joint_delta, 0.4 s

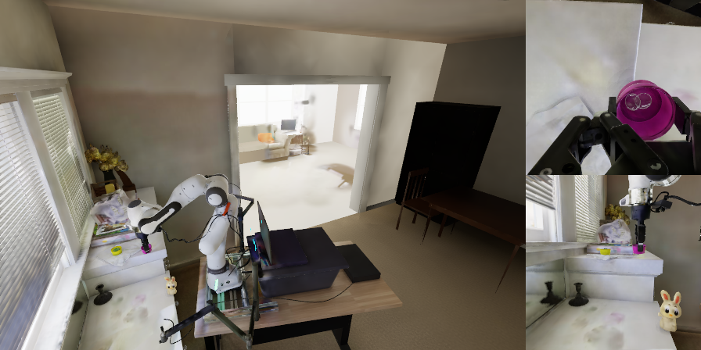R joints -22 -24 15 -148 -5 128 -25, 409 -84 52, 3 -18 -98, -34 92 -18, 58. Camera -70 1235 1011, -16 -91 -37, -98 18 0

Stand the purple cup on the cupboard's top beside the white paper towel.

R472517438545501470423460
